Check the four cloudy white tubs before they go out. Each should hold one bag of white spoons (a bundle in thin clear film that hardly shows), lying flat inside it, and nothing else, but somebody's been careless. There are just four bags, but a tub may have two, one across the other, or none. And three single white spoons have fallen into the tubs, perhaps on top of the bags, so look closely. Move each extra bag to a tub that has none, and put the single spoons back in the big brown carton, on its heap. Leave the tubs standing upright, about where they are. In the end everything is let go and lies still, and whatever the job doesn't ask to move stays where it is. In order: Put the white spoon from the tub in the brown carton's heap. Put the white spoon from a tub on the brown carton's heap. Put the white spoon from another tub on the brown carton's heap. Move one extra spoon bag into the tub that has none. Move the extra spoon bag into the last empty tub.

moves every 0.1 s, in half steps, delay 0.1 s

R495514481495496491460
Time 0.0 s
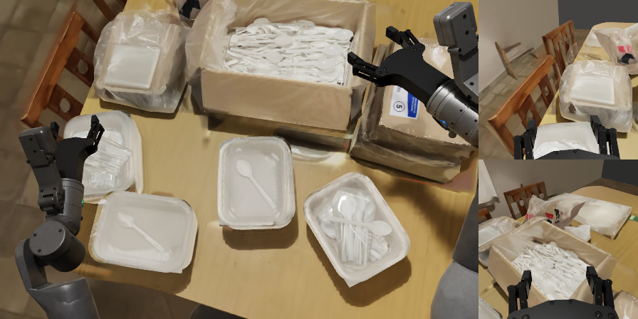C571 R537653350446528579583504556073e562677231 L402684335488526596599500513073e432680196

R490530460488490484460
R486540445485486480460
R486542443485486478478
R484544443485484478490
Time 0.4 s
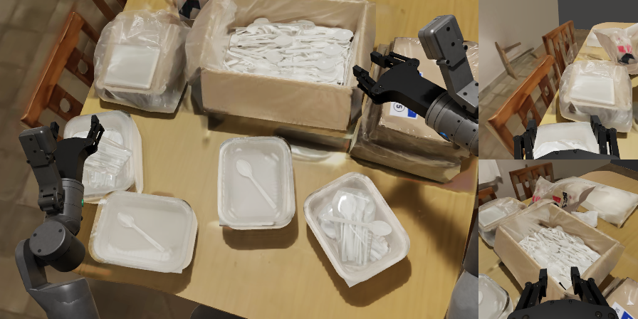C571 R535659342444540573579499561028e568676227 L402684335488526596599500513073e432680196

R484544443485484480500
R484542441485484480500
R484542441485482480500e570466478
R484542441484480482500e573462482
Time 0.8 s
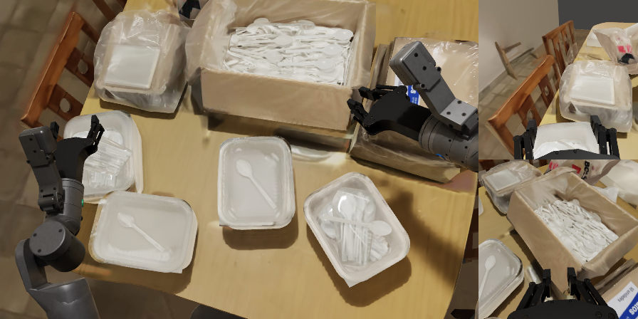C571 R532667331443555561571496570022e579672223 L402684335488526596599500513073e432680196

R486546441484482482500
R484544441484480484500
R484544441484480484500
R486544441484480484500e560454503
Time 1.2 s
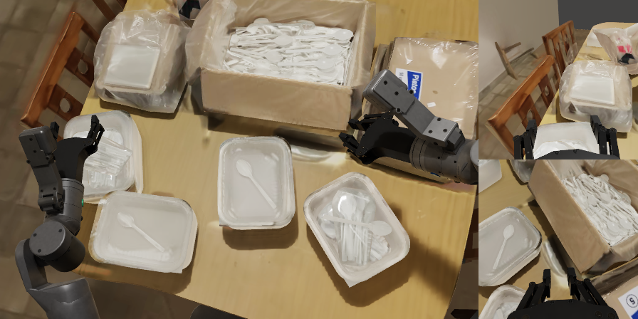C571 R529675319443567547561496579022e590665221 L402684335488526596599500513073e432680196

R484542439484478486500e562450507
R488544440484478486500
R486544441484478488500
R484542441484476488500
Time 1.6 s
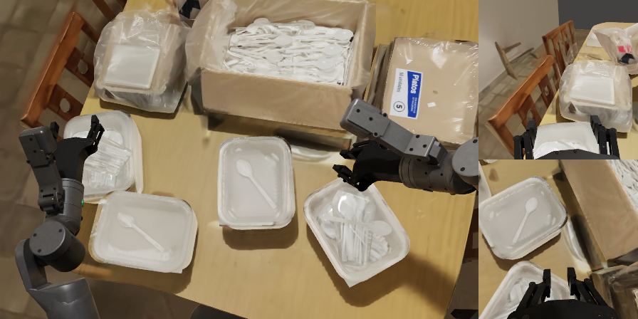C571 R525683308444577531548499588022e600657222 L402684335488526596599500513073e432680196

R486542441483476490500e541456524
R493526467491486495500e532464517
R498528471493488493500
R495528467491486495500
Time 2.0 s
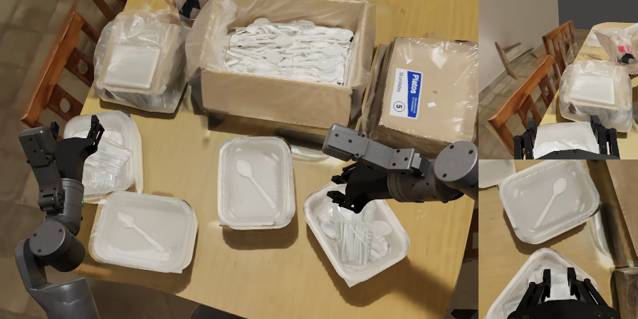C571 R523690299446582517536505593022e607650226 L402684335488526596599500513073e432680196

R493528465489486494500
R497516479494492497500e516478518
R496514487496492497500e516478518
R500520486494492497500
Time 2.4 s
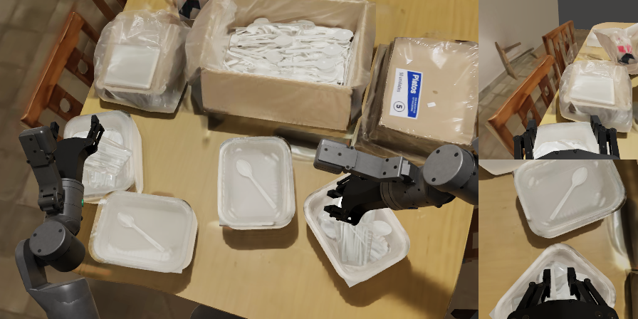C571 R521694293447584508529509595022e609647229 L402684335488526596599500513073e432680196

R498518488494492497500
R497512490496494497500
R497510492496494499500
R497510492496494499500e510484516
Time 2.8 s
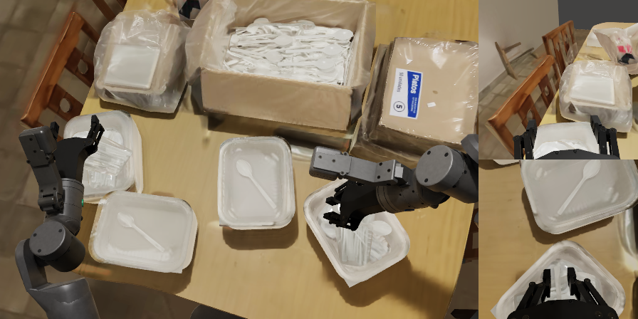C571 R521697291448585503524512596022e610645231 L402684335488526596599500513073e432680196

R499512494e510482518
R501512494498496498500
R501508494
hold
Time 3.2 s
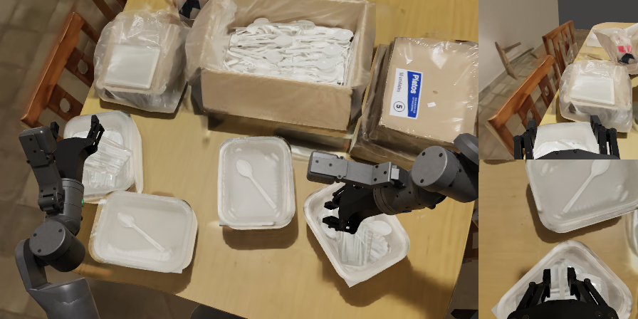C571 R521699289448586500522513597022e612643233 L402684335488526596599500513073e432680196

hold
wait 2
R500506500
R500510500
R500514502
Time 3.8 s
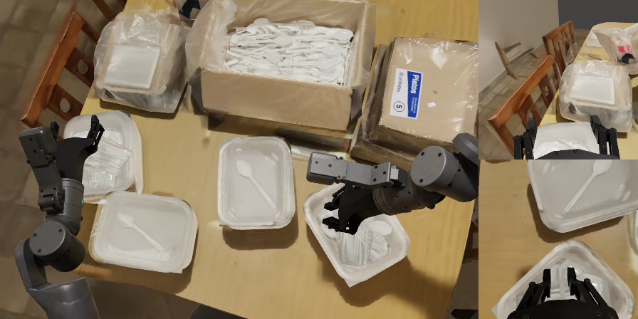C571 R521700289448586499521514597022e612643234 L402684335488526596599500513073e432680196

R499514504500502500500
R501514504
R501512504
R502514502
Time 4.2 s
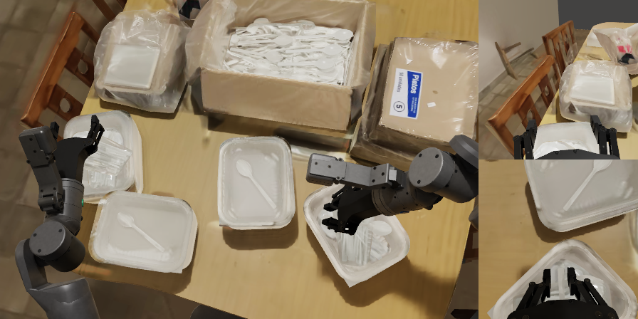C571 R521703289448586499521514597022e611643234 L402684335488526596599500513073e432680196

R500514502
R500514502
R500514502
R500512502
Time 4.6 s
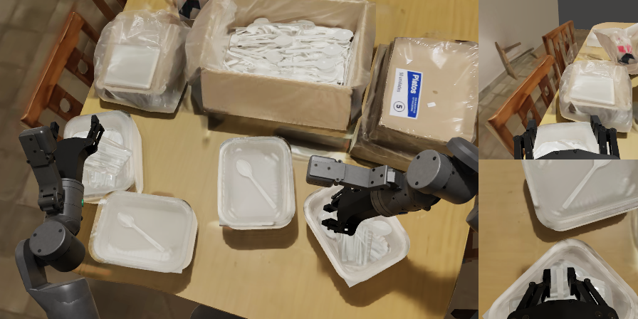C571 R521705289448586499521514597022e611644233 L402684335488526596599500513073e432680196

R500508502
hold
hold
hold
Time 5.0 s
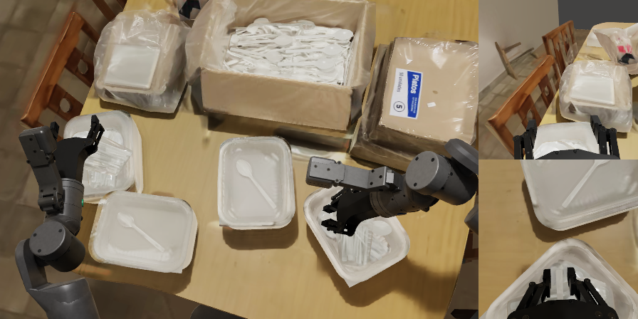C571 R521706289448586499521514597022e611644233 L402684335488526596599500513073e432680196

R500500502500502500478
R500502500500502500478
R500502500500502500488
R500502500500500500494
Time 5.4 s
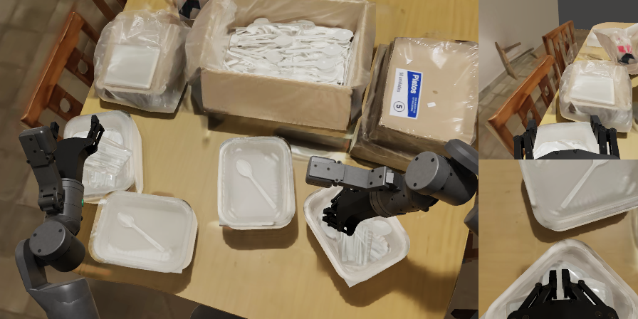C571 R521707290448586499522514596008e611645233 L402684335488526596599500513073e432680196

R500500500500500500494
R500500498500500500494
R499466504500502498494
R497434510502504498494
R489426537505506497494
R482436554505508497494
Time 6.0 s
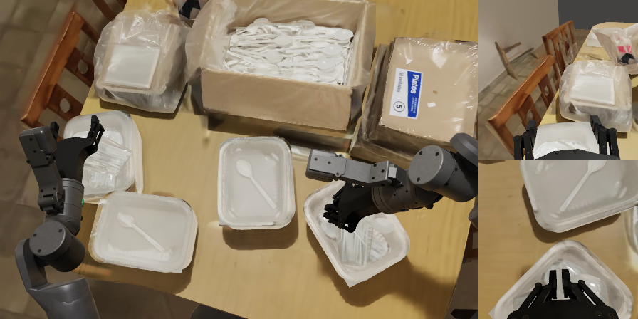C571 R521699291450586501525514596008e611644235 L402684335488526596599500513073e432680196

R478452568507506497494
R478466570507506497494
R478476572505506497494
R476480571504506499494
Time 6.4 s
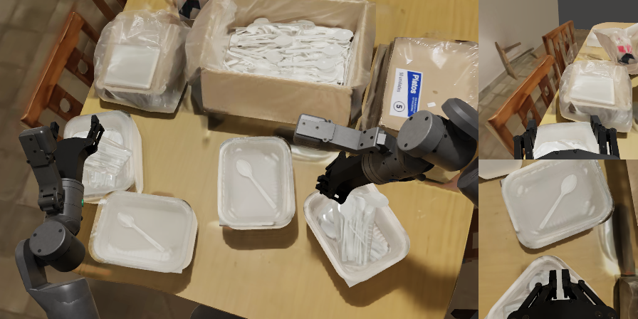C571 R517691303452588506530510595008e608644248 L402684335488526596599500513073e432680196

R475482573506508499494
R481486574507508495494e499438579
R489488579507508493494
R483486576505508497494
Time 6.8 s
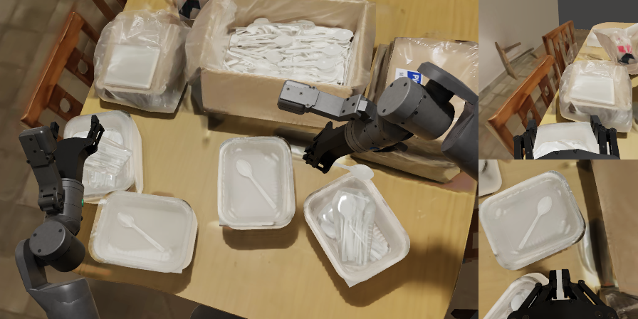C571 R512689317454588510535508593008e605638262 L402684335488526596599500513073e432680196

R479486576505508497494
R477486576505506497494
R477486574507506497494
R477486574506508499494
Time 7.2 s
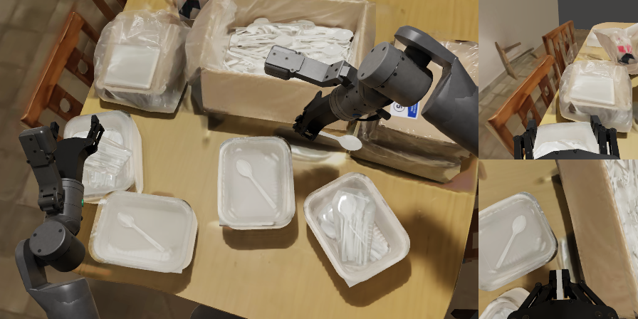C571 R508687331457589515540504591008e600633273 L402684335488526596599500513073e432680196

R478488572504508499494
R478488572505508497494
R478486572505508497494
R478486572504508499494
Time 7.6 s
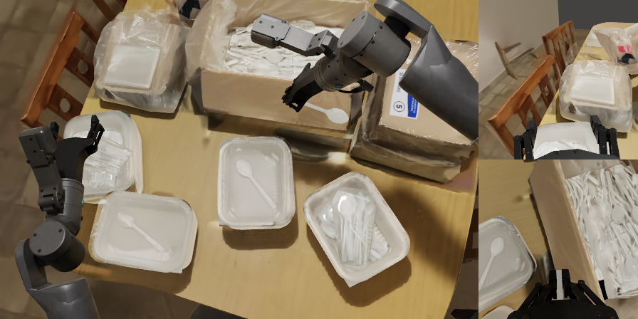C571 R504685345459589520546501589008e592631282 L402684335488526596599500513073e432680196

R478488572504508499494
R476488569504506499494
R476488571504506499494
R478492572504508499494
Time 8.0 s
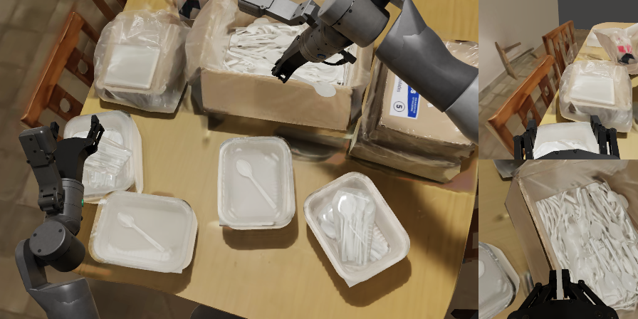C571 R500683360462589525550497586008e583629289 L402684335488526596599500513073e432680196

R476500571504508499494
R476508569504508499494e447476529
R478518566504508499494e446480525
R484526566507508497494
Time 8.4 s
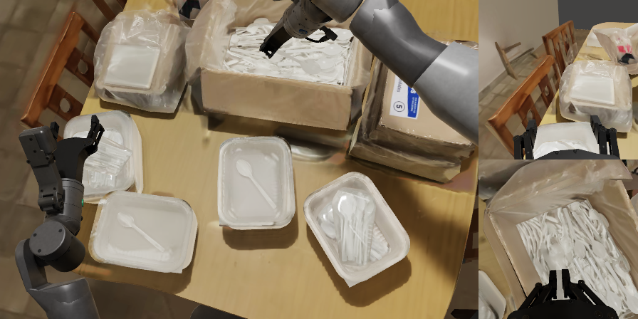C571 R495685373464589529555495583008e572626294 L402684335488526596599500513073e432680196

R484540556504508499494
R485550548504508499494
R490558541504508499494
R490566531502508498494
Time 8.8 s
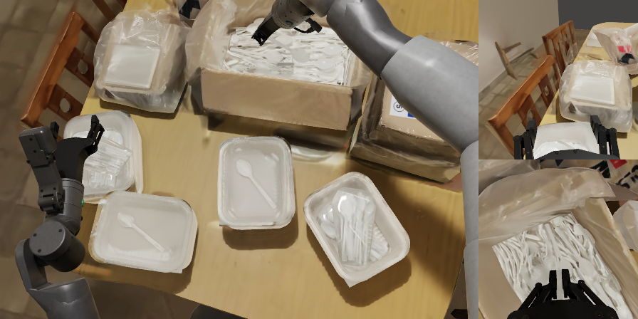C571 R492692385466588535559491580008e561627297 L402684335488526596599500513073e432680196

R495568521502508498494
R496558516502506498494
R498548512502504498494
R497528506
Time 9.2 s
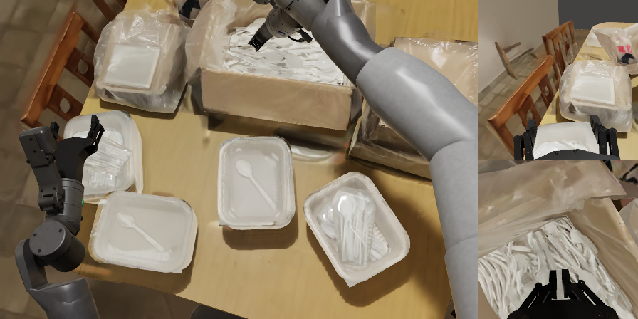C571 R491704390469587538563489577008e553631297 L402684335488526596599500513073e432680196

R499524504500502498494
R499522506
R497524506500502500494
R499520504
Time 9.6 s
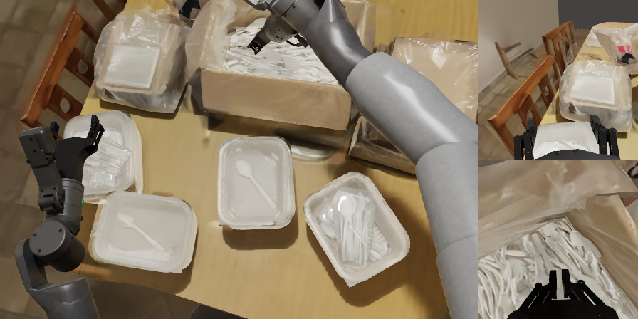C571 R491708391470587539564487576008e549632296 L402684335488526596599500513073e432680196

R500518502500502500494
R500516502
R498516502
R497514504500502500494
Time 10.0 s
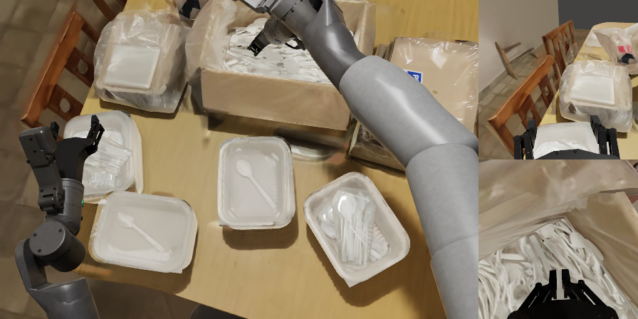C571 R491711392470587540565487575008e545632296 L402684335488526596599500513073e432680196

R498510502
R498504500
hold
hold
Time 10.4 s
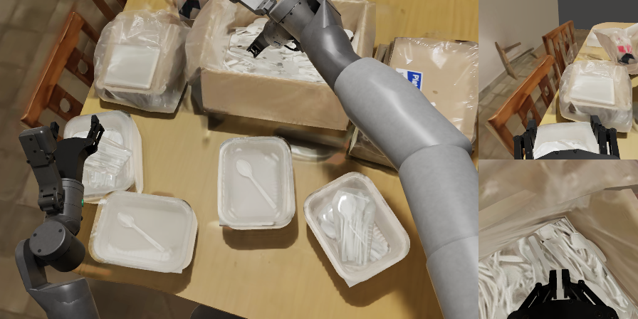C571 R490713392471587540565487575008e543633296 L402684335488526596599500513073e432680196

hold
R500500500502500500515
R500500500502500500515
R502500500500500500512
hold
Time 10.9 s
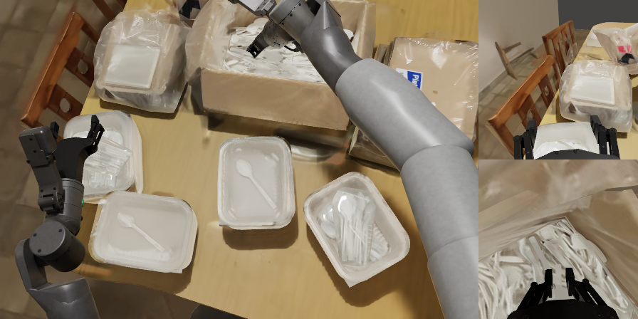C571 R490713392470586541565487575019e544633296 L402684335488526596599500513073e432680196

hold
R496496501
R498498500
hold
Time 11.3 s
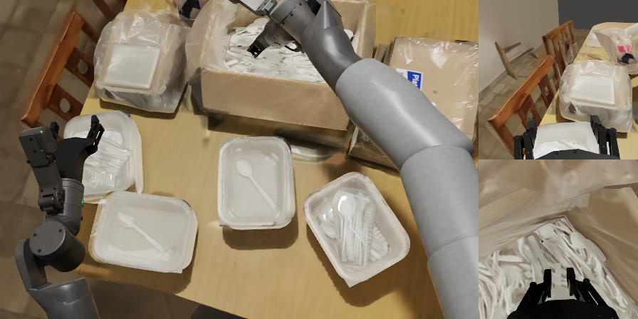C571 R490713392471586541565487575020e544633296 L402684335488526596599500513073e432680196

hold
R504502501
hold
hold
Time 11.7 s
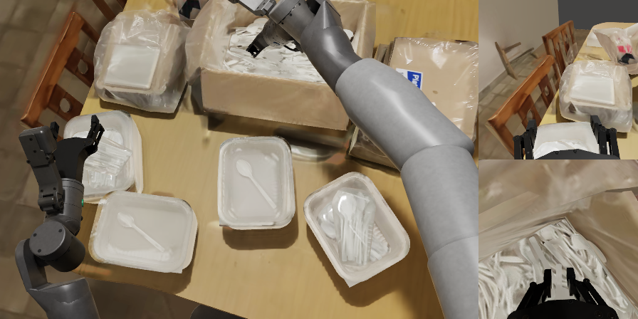C571 R490713392470586541565487575020e545633296 L402684335488526596599500513073e432680196

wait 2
R495472493 L486490500
R492444487 L471478502
R489446490 L471478502
R487444490 L473478502
R486434486500498502500 L473478502
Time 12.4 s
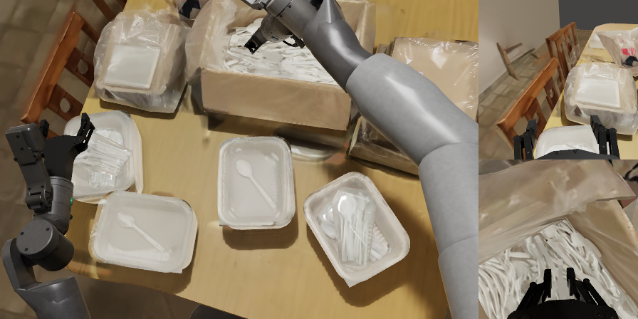C571 R489705390471587540565487575020e551632296 L398681336488526596599500513073e429680197

R482420485 L465474501
R489446494 L478482501e477496503
R487450490 L478484501e477494503
R487440480498500502500 L473480502
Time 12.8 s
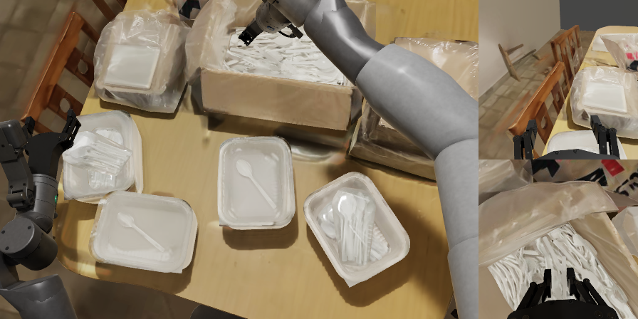C571 R487694387470587540565488575020e555630297 L393677336488526596599500513073e426679198

R477424478 L467476503
R474428472 L461472503
R469438461500498502500 L457470502
R474462470 L467476501
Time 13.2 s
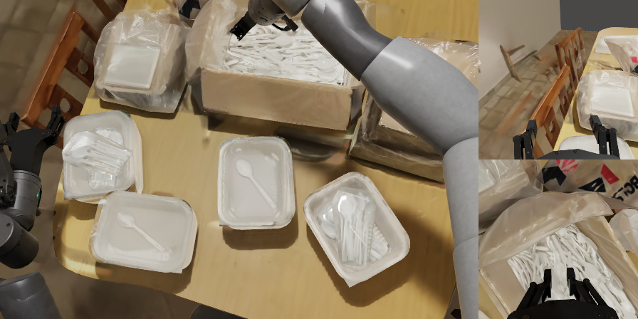C571 R483682381469587538565490575021e558627297 L387672336488526596599500513073e422678200

R482472473 L486490500
R472476456502498502500
R465482447
R464492442e508494499
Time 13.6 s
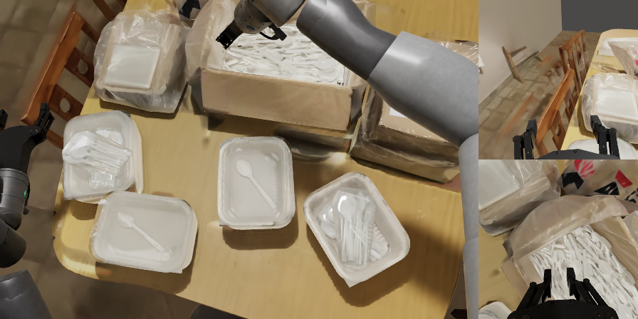C571 R478676373468587538565491575021e561623298 L384670336487526596599500513073e420677201

R462508438498498500500e500504498
R464510444
R460514442
R455518435497496504500
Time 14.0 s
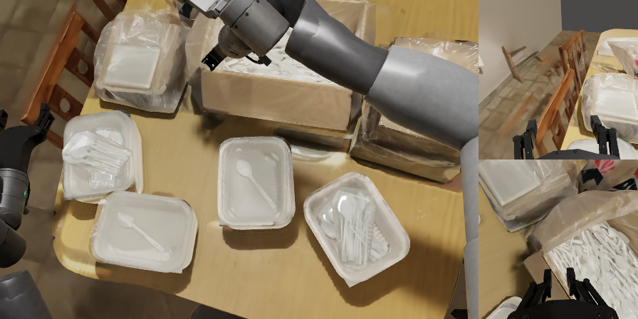C571 R471677362468587538565491575021e561624298 L384670336488526596599500513073e420677201

R455518437e496498501
R458518439e495488505
R464514444
R462514442500498502500
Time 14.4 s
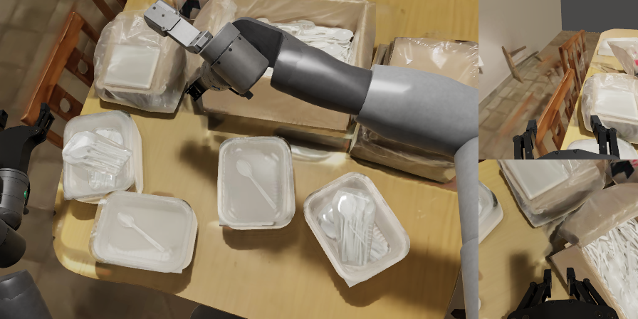C571 R463681350467587537565493576021e560626298 L384670336488526596599500513073e420677201

R459518435
R461520436e483492506
R457518435498498502500e479488507
R462514444
